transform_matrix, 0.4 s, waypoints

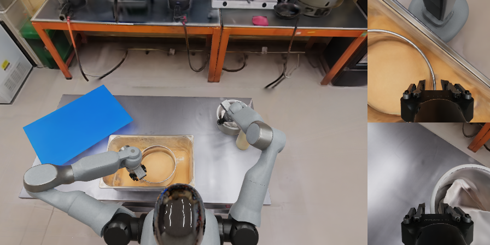R 676 -234 118, 37 14 -92, 58 -81 11, 38. L 300 245 91, 1 0 -100, -64 77 -1, 39. Camera -94 -15 1304, 54 2 -84, 2 -100 0
right matrix: 0.728 0.577 0.370 0.676 0.569 -0.810 0.141 -0.234 0.381 0.108 -0.918 0.118; gripper: 0.038
left matrix: -0.765 -0.644 0.006 0.300 -0.644 0.765 -0.003 0.245 -0.003 -0.007 -1.000 0.091; gripper: 0.039

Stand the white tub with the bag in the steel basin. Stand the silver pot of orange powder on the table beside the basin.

right matrix: 0.732 0.572 0.369 0.684 0.563 -0.814 0.145 -0.233 0.384 0.102 -0.918 0.104; gripper: 0.000
left matrix: -0.765 -0.644 0.002 0.300 -0.644 0.765 0.002 0.246 -0.003 0.001 -1.000 0.076; gripper: 0.000
